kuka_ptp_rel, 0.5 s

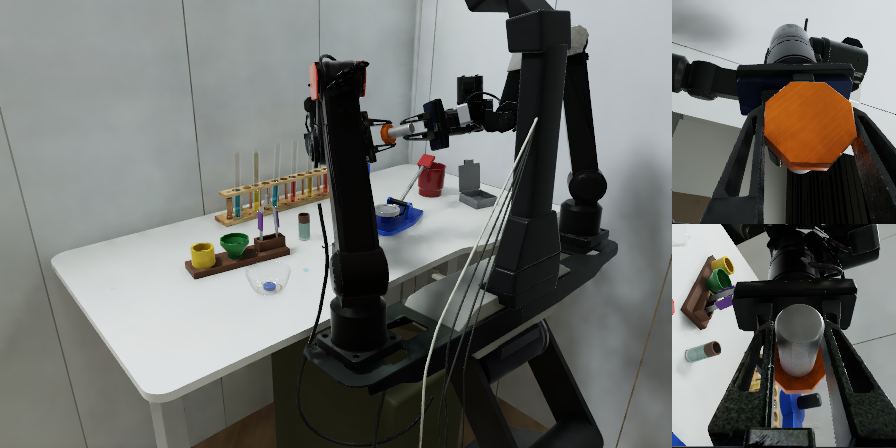R joints 33 102 -25 -75 46 -75, 261 -24 270, 20 98 -4, 37 -4 93, 24. L joints -29 118 -50 -69 -68 -108, 300 -10 255, -12 -99 1, 38 -4 93, 42. Camera -496 756 501, 73 -57 -39, -61 -79 0

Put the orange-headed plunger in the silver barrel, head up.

R: PTP_REL {A1 -0.09, A2 -0.34, A3 -0.24, A4 0.59, A5 0.05, A6 -0.26}
R: GRIP(49.8)
L: PTP_REL {A1 0.00, A2 0.00, A3 0.05, A4 -0.02, A5 0.03, A6 0.00}
L: GRIP(29.9)
